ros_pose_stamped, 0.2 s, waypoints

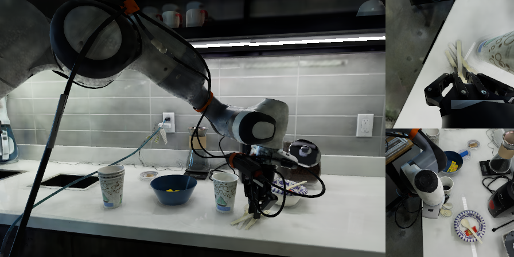R 720 -6 23, -7 11 -99, 19 98 9, 23. Camera 253 -405 347, 51 85 -10, 86 -52 0
pose: {position: {x: 0.7203, y: -0.0063, z: 0.0228}, orientation: {x: -0.092, y: -0.994, z: -0.051, w: 0.041}}
gripper: {position: 0.0233}

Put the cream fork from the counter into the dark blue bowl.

pose: {position: {x: 0.7164, y: -0.0072, z: 0.0229}, orientation: {x: -0.094, y: -0.994, z: -0.048, w: 0.041}}
gripper: {position: 0.0239}
